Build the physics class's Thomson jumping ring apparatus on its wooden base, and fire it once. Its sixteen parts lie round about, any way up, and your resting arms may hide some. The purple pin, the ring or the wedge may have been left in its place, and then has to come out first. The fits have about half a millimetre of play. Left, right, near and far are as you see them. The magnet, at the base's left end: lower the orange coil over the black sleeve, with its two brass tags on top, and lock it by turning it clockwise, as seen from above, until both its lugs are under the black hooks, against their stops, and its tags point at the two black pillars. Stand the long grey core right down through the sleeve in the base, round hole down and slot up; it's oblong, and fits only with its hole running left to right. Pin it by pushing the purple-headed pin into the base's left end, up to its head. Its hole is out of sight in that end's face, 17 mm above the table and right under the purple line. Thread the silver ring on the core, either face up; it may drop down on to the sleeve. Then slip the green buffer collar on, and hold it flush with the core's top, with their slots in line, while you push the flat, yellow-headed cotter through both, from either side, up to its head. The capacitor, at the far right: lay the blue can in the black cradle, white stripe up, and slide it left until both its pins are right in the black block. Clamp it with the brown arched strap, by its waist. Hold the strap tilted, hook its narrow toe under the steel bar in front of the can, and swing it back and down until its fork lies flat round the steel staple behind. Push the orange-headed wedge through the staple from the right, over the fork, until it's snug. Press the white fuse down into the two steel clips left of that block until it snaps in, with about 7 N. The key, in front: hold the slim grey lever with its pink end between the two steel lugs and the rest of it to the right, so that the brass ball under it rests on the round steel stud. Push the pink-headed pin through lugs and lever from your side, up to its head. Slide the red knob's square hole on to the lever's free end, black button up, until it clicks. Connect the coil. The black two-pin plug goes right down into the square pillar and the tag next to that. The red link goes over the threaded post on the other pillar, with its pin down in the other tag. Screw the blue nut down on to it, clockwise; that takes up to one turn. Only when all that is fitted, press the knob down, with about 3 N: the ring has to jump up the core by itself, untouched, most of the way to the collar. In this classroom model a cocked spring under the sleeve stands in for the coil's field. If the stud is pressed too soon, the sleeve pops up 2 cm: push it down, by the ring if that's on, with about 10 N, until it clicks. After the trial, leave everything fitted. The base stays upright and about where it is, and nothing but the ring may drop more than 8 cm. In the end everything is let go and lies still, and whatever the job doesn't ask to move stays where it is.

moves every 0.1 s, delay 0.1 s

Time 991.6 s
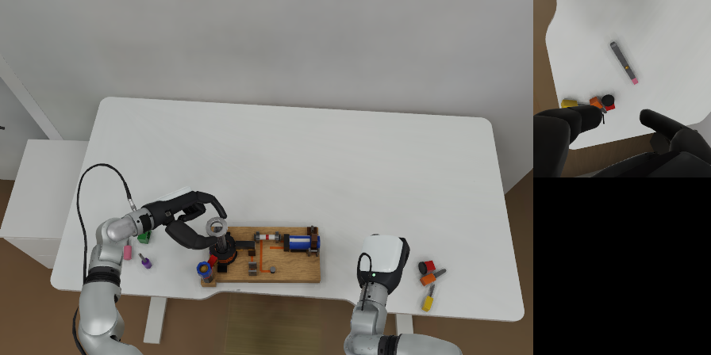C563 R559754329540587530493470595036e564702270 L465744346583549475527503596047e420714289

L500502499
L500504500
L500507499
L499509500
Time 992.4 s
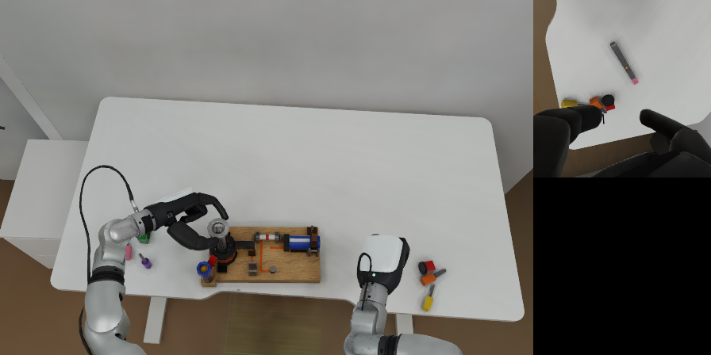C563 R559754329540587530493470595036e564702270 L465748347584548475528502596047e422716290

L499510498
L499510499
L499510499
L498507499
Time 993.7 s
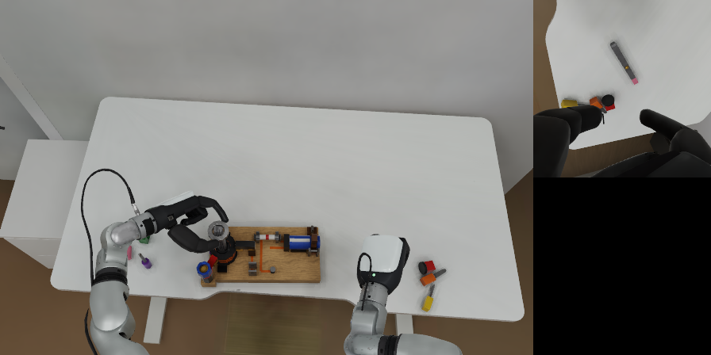C563 R559754329540587530493470595036e564702270 L465751346584549475528502596047e423718291

hold
hold
hold
L500500500500500500523
L500500500500500500523
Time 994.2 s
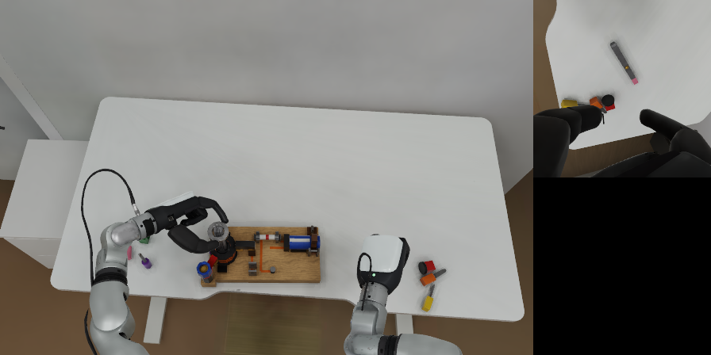C563 R559754329540587530493470595036e564702270 L465752346583549474528503596047e423718291

L499500500501500500517
L499500500500500500506
hold
hold
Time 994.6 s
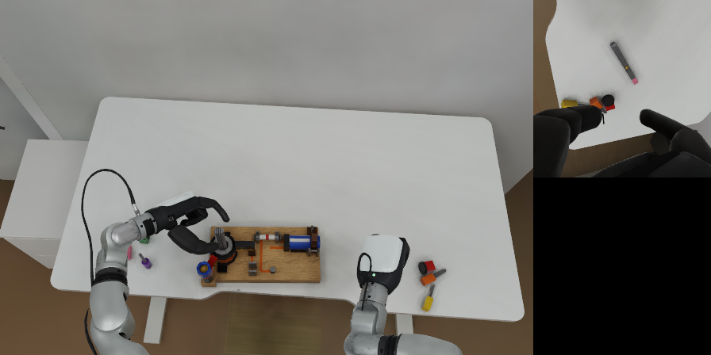C563 R559754329540587530493470595036e564702270 L465752346583549474528503596057e423719291

hold
hold
L497493502
L494487503
L484478505501497500500
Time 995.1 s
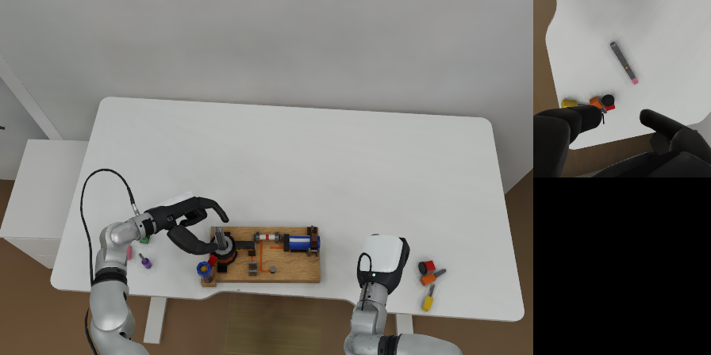C563 R559754329540587530493470595036e564702270 L464751346582550473529504596057e423717290

L477471507501493499500
L469478505500488499483
L467488504500484500483
L480494503500488499494
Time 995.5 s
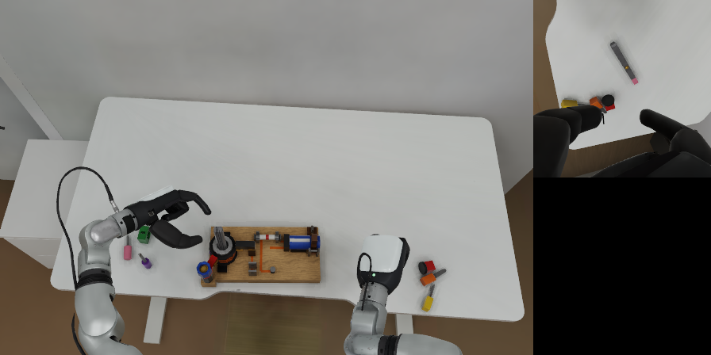C563 R559754329540587530493470595036e564702270 L451744348585552486514503599047e418713287

L483501501499488500500
L477508500499485502500
L469512499498481504500
L472514499498481504500
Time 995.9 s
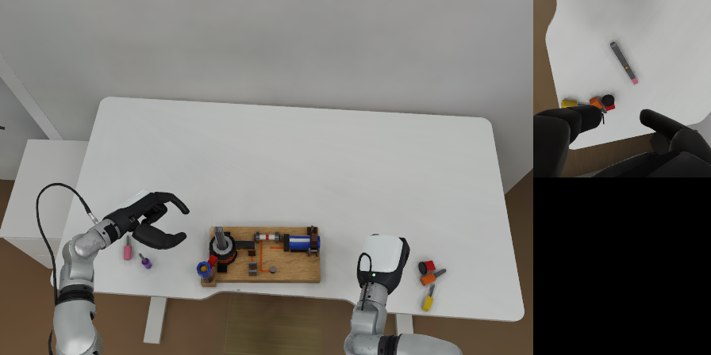C563 R559754329540587530493470595036e564702270 L441746348583555504492504600047e411710277

L473517498498481504500
L473519497499481504500
L473521496499480505500
L473522495499480505500
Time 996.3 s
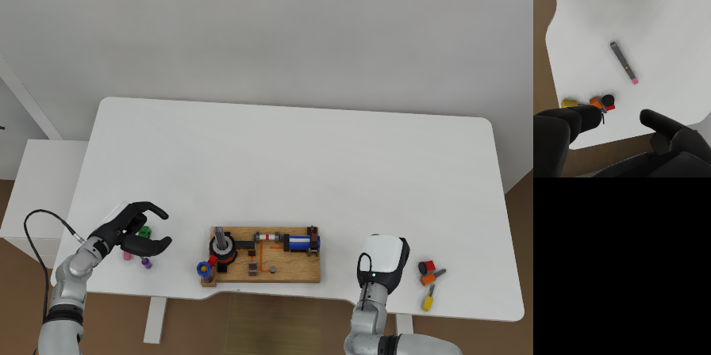C563 R559754329540587530493470595036e564702270 L430753347576560523468504595047e407707269

L474524493499480506500
L473527491499480506500
L473528488499480506500
L473529486499480506500
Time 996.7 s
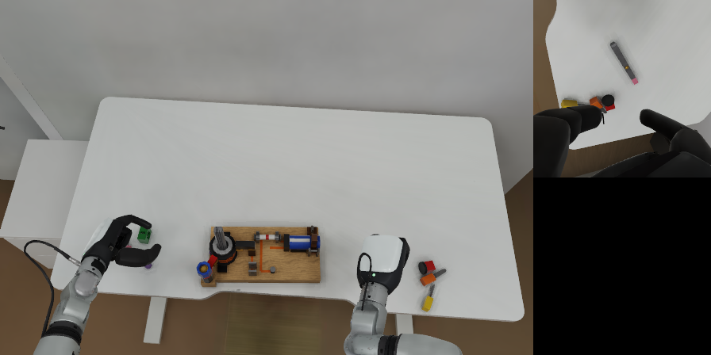C563 R559754329540587530493470595036e564702270 L421762343564566540446502584047e406706263

L482519490500487504500
L484521488499488504500
L480525485499485506500
L483522486499487505500
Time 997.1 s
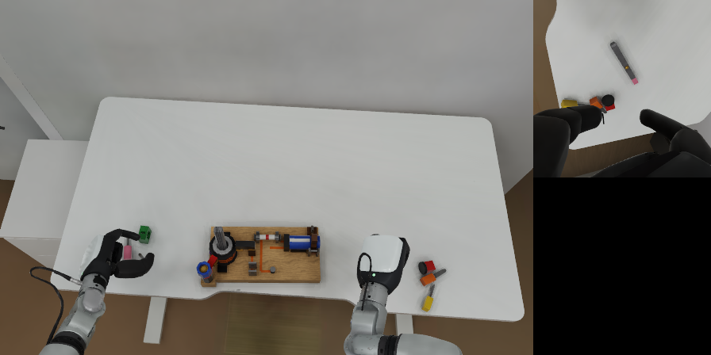C563 R559754329540587530493470595036e564702270 L416770339554568549432500574046e406706261

L485521487499489505500
L486521487499490504500
L489522487499491504500
L493514491499495503500
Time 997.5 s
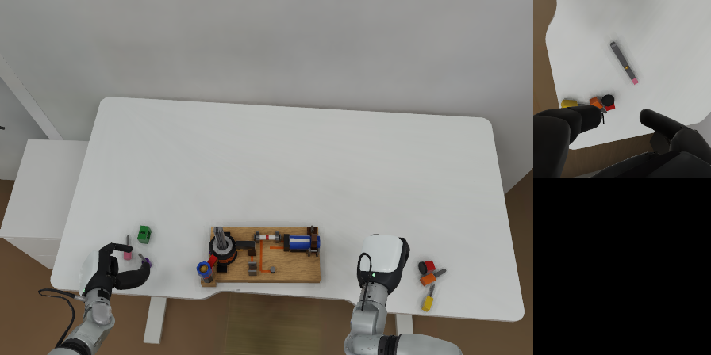C563 R559754329540587530493470595037e564702270 L413776336546570554425498566046e406708261

L495513493499497503500
L496514494499498502500
L496515494499498502500
L494512495499497503500
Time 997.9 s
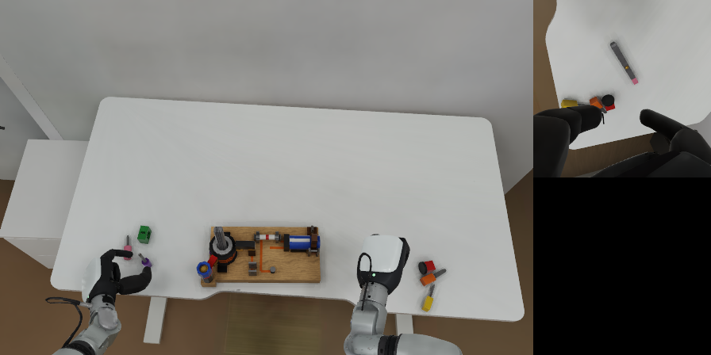C563 R559754329540587530493470595037e564702270 L413780335544571556422498563046e406710262

L494509496499498503500
L496509496
L497511496
L497512497
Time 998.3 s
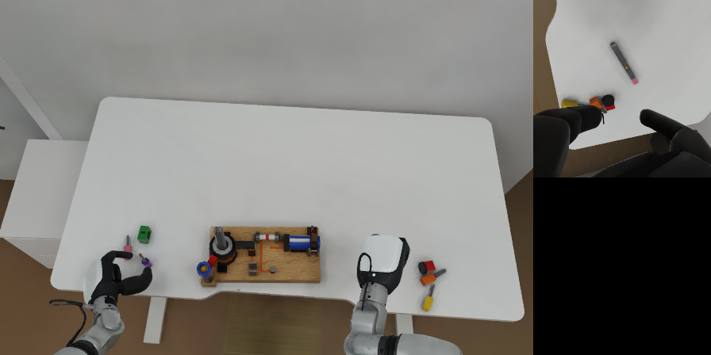C563 R559754329540587530493470595037e564702270 L413782335542571557421498561046e406712263

L497510498
L496507497
L496505496
L496504495
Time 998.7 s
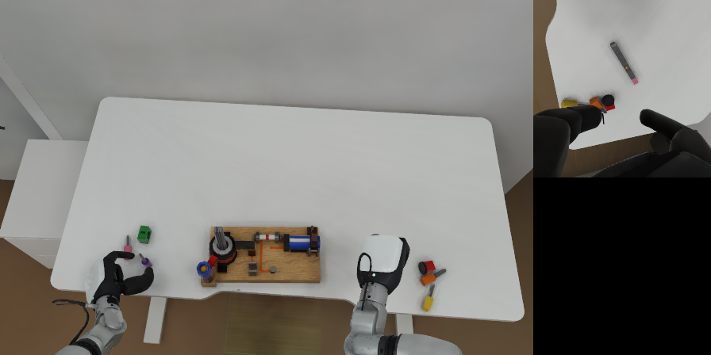C563 R559754329540587530493470595037e564702270 L412783336542571557421498561046e406713264

L497504495
L497504495
L497504495
L498502497
L498501498
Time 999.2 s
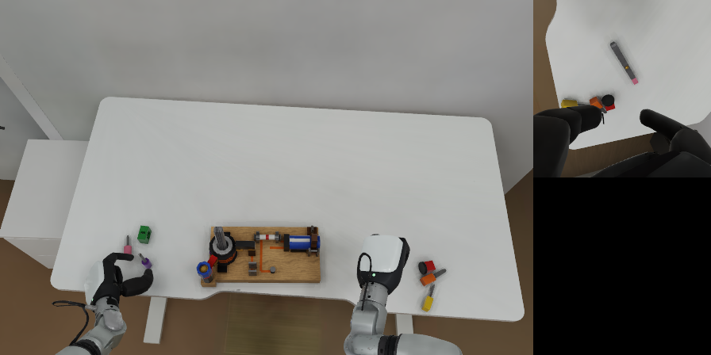C563 R559754329540587530493470595037e564702270 L412784335541572556421497561046e406713264

hold
hold
hold
hold
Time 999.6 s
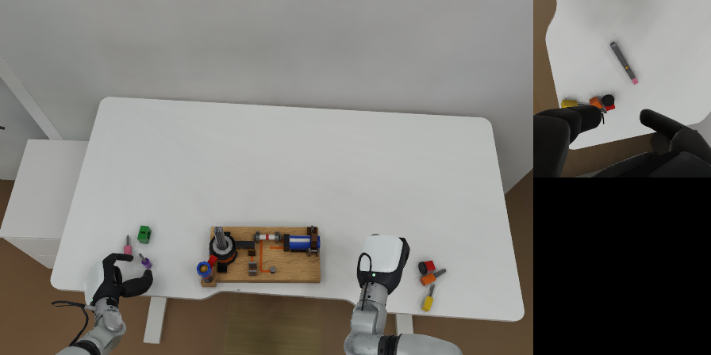C563 R559754329540587530493470595037e564702270 L412785335541572556421497562046e407715265

L503509506
L506518511500499499500
L504516509
L501510507
L502507507
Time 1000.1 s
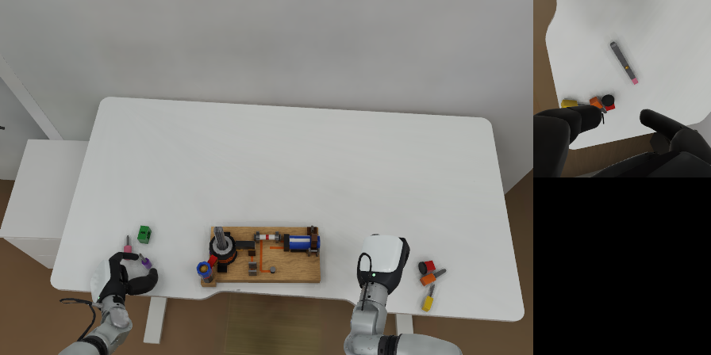C563 R559754329540587530493470595037e564702270 L414790338541572556421497562046e408719267

L504507507
L502504506
L501502504
L501500503
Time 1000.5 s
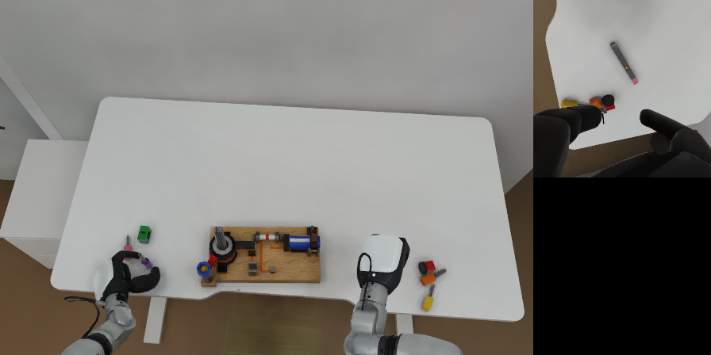C563 R559754329540587530493470595037e564702270 L415792339541572556421497561046e409720268

L501499502500500499460
L501499502500500499460
L502499502500500499487
L501498503501499500487
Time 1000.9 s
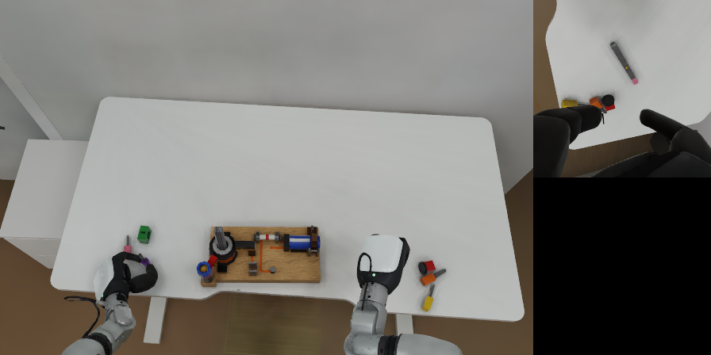C563 R559754329540587530493470595037e564702270 L415792339541572555421497562018e409721268

L501498503501499499487
L501498502
L502499501
L502496501
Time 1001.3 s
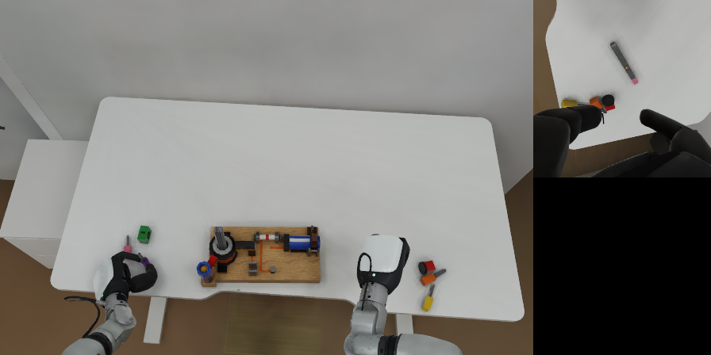C563 R559754329540587530493470595037e564702270 L414792339541572556421497561018e409720268

L502494501
L501490500
L500486500
L499484500
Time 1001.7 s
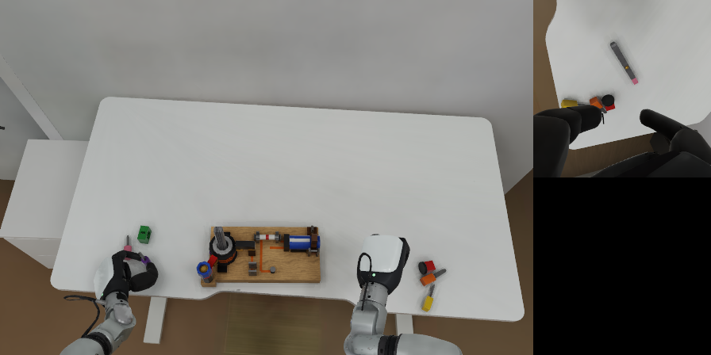C563 R559754329540587530493470595037e564702270 L415789339541572556421497561018e408718268

L501484500
L501491500
L501496500
hold
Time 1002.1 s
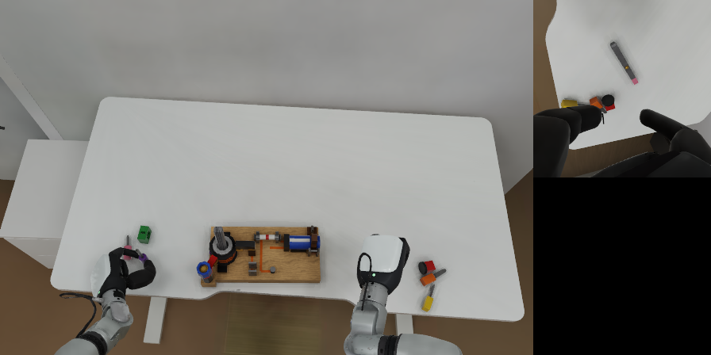C563 R559754329540587530493470595037e564702270 L415785339541572556421498561018e407715267

hold
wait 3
L499499499497503507490
L498500497493505514490
L498502495490508519490
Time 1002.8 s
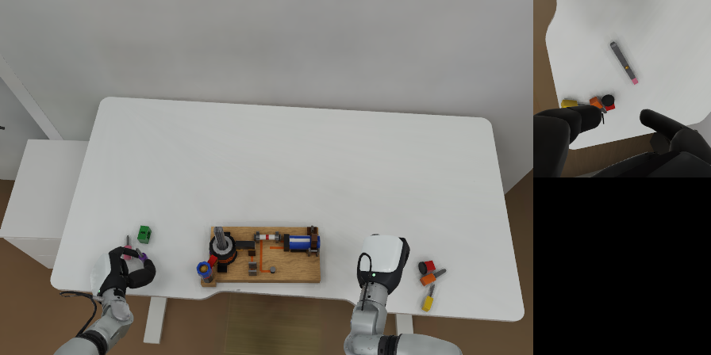C563 R559754329540587530493470595037e564702270 L415783340538575554422494563018e407714267

L498506491489508520490
L496507490489508520490
L496506491489508520490
L497505492489508520490
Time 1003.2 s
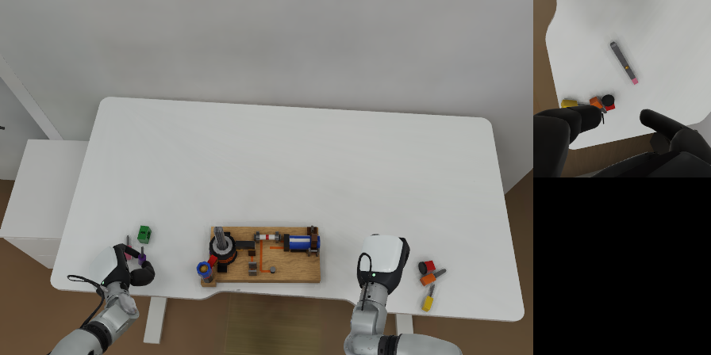C563 R559754329540587530493470595037e564702270 L414784338522589540431485571018e408712271

L497505492489508520490
L496505492489508520490
L495504493489508521490
L494503493489508521490
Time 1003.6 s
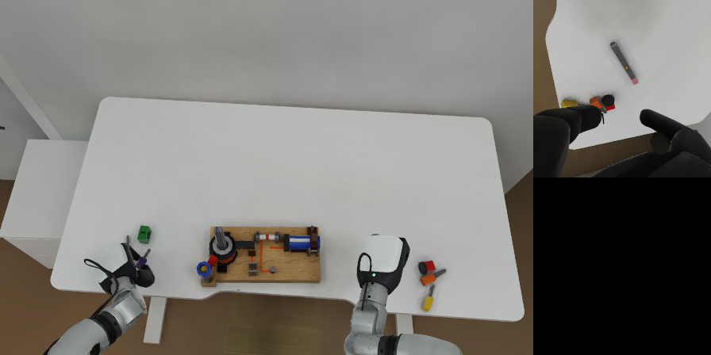C563 R559754329540587530493470595037e564702270 L414784336505596527442480579018e410712275

L492503493490508521490
L492502493490508521490
L493502494490508521490
L493500495491508522490
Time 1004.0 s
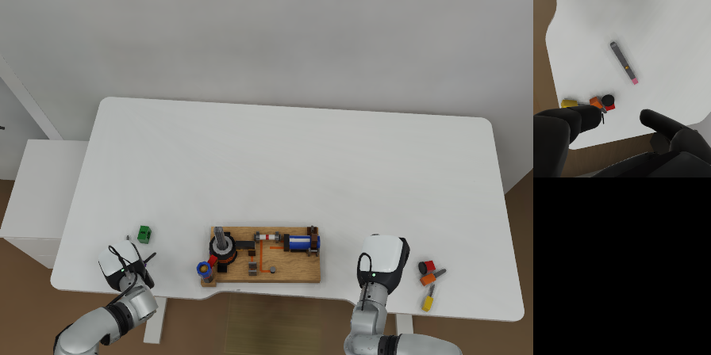C563 R559754329540587530493470595037e564702270 L413785334486598516454479586018e414714281

L493500495491508522490
L492499496491508522490
L491498497491508522490
L490497497491508522490
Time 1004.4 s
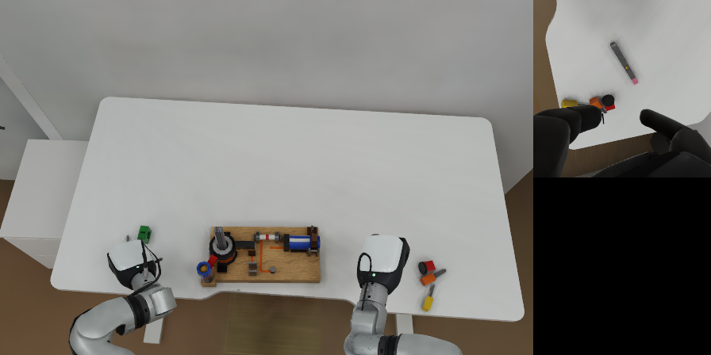C563 R559754329540587530493470595037e564702270 L413786333468594509466480592018e418715287

L490498496491508522490
L490498497491508522490
L490497497491508522490
L489496498492507522490
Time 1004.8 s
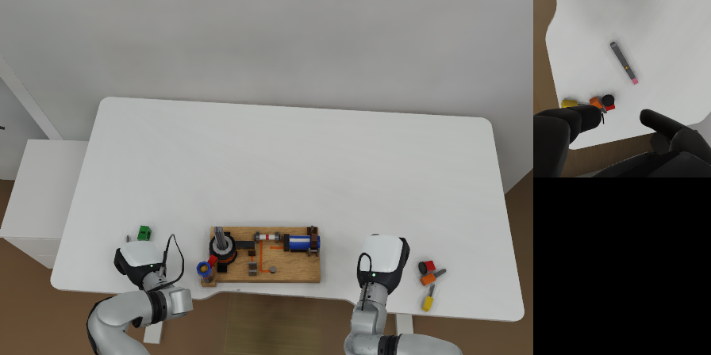C563 R559754329540587530493470595037e564702270 L413786332448586503480484597018e425717292

L488497495491507522490
L486498493490506522490
L485498493490507523490
L486500495493505519490
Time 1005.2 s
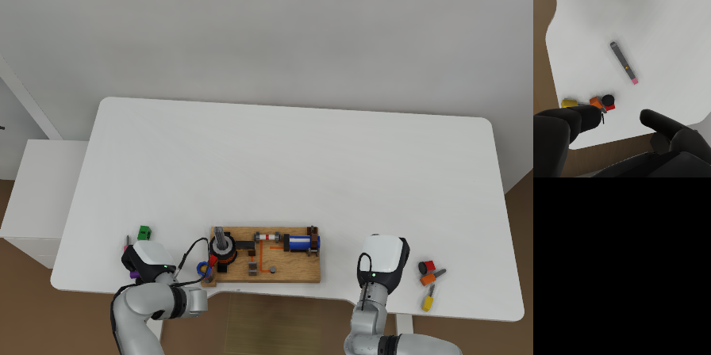C563 R559754329540587530493470595037e564702270 L413787331432573501492492599018e434719297

L486501497495503515490
L487501499497502512490
L489503500498502508490
L491504502500502506490
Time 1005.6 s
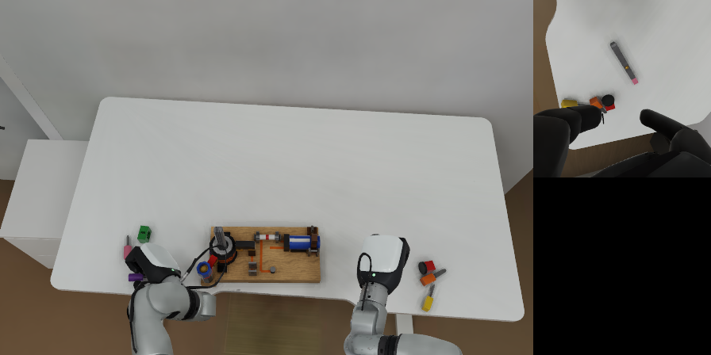C563 R559754329540587530493470595037e564702270 L412789329425566498494496600018e441722298

L493504504501502505490e509504501
L494503504500502504490e510503501
L491499501500501504490
L490496501500501505490
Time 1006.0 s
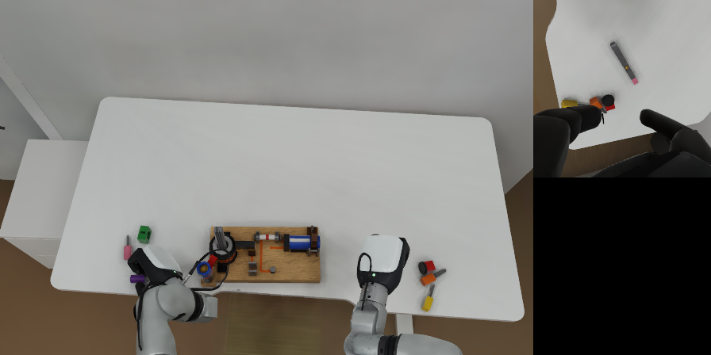C563 R559754329540587530493470595037e564702270 L412792329425566499495496600018e443723298

L492494503501502505490
L492495502500502505490
L492495501500501504490
L493495501500501504490
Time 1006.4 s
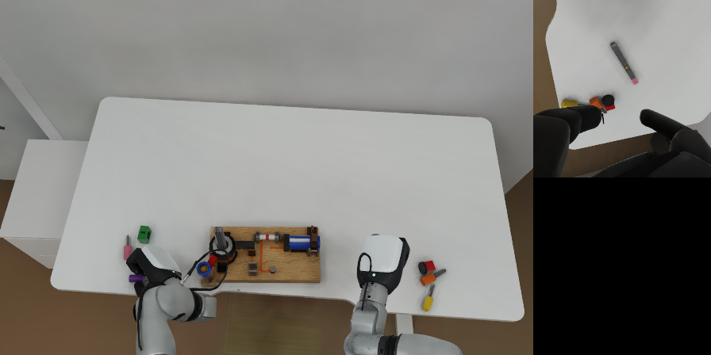C563 R559754329540587530493470595037e564702270 L411791330424565500496495600018e443723298

L494496501500501503490
L496497502
L498498501
L499498502
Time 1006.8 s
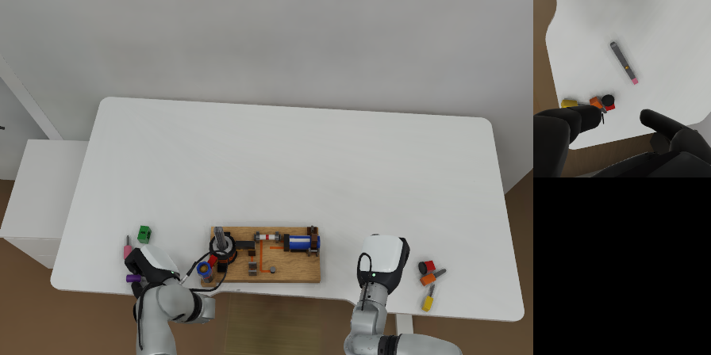C563 R559754329540587530493470595037e564702270 L410791330422563500497495600018e443723298

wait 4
L501503500
L501506500
L500508501500500501490
L500508501
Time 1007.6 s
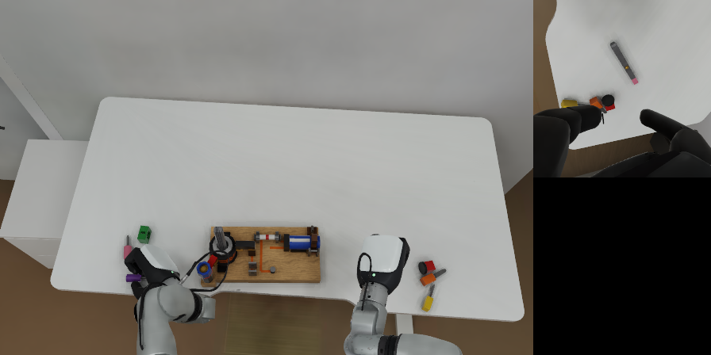C563 R559754329540587530493470595037e564702270 L410791330422563500496495600018e443724298

L500507500
L499505500
L500503500
L500502500
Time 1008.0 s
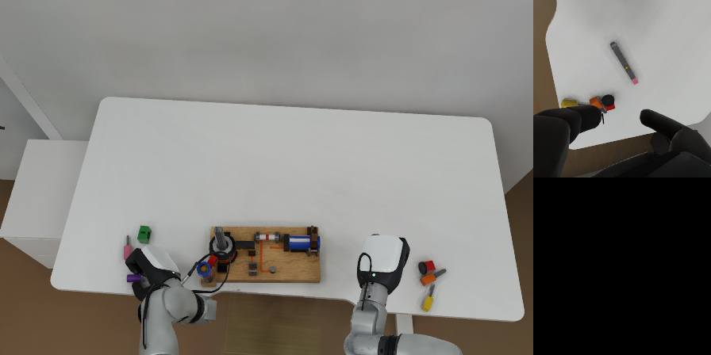C563 R559754329540587530493470595037e564702270 L410793330422562500496495600018e444726298

L500502499
L500502499
L500502499
hold
hold
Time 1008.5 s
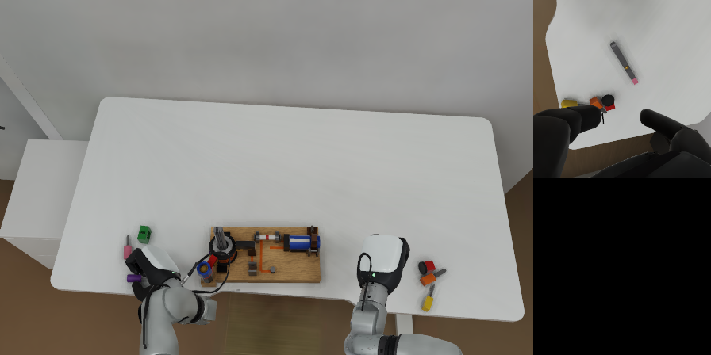C563 R559754329540587530493470595037e564702270 L410793330422562500496495600018e445726298

hold
L500501500500500500526
L500500500500500500526
L500500500500500500514
L500499500500500500505
hold
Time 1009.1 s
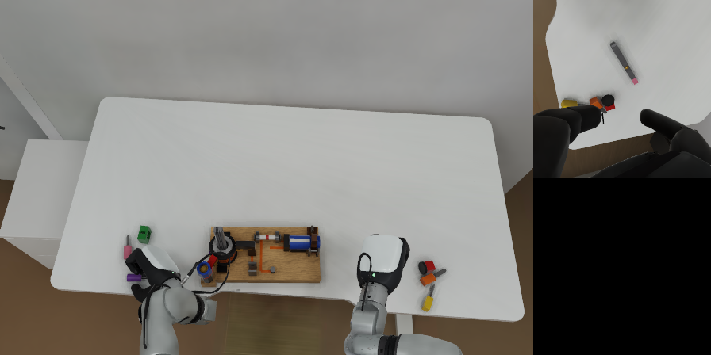C563 R559754329540587530493470595037e564702270 L410793330422562501497495600031e445726298

hold
hold
hold
L503492500
L506486500
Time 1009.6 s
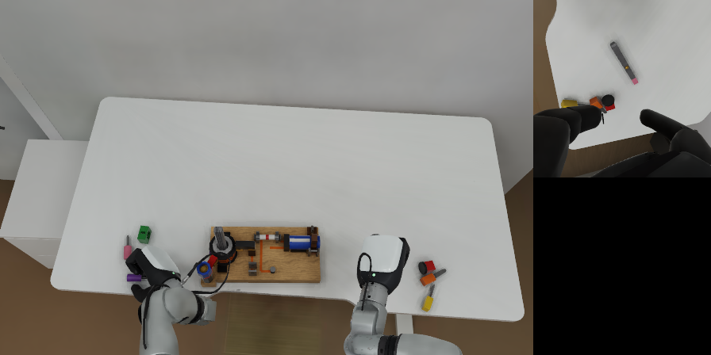C563 R559754329540587530493470595037e564702270 L410792331421562501498495600031e444724298

L510478499499499498500
L514473498499500497500
L509481496499501489500
L502493494499502482500
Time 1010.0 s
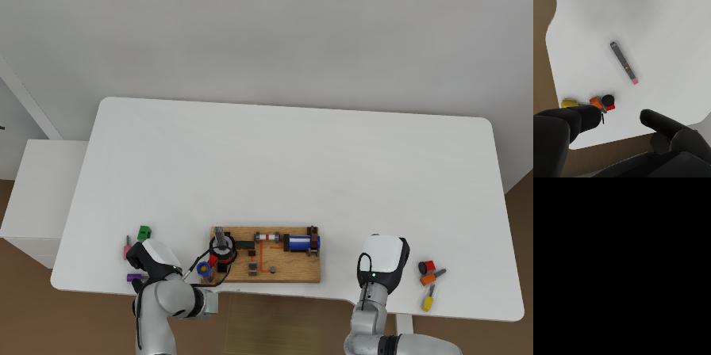C563 R559754329540587530493470595037e564702270 L412783332423564502497494600031e440716299

L500500495499504477500
L504504498499507476500
L505504498499507476500
L504505498498507476500
